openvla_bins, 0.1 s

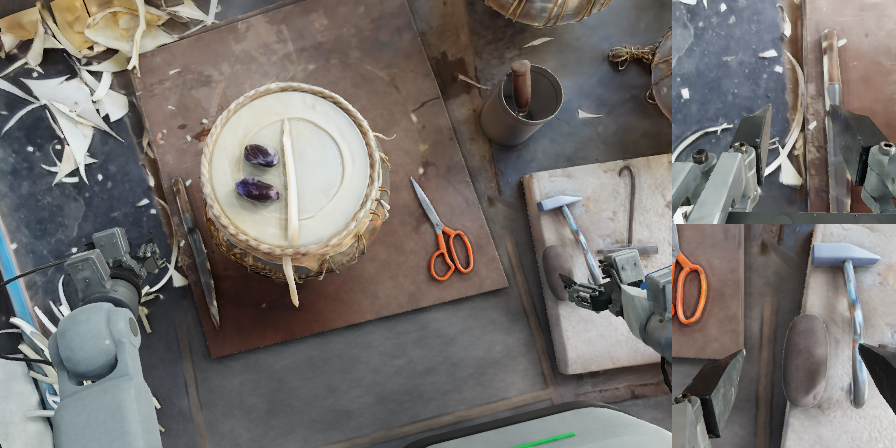R 438 81 880, -10 -29 95, 94 -33 0, 75. L -355 33 895, -17 -40 90, 95 -30 5, 39. Camera 1081, 0 -16 -99

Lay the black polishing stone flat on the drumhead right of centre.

130 131 137 125 132 134 191 128 128 128 128 128 128 96
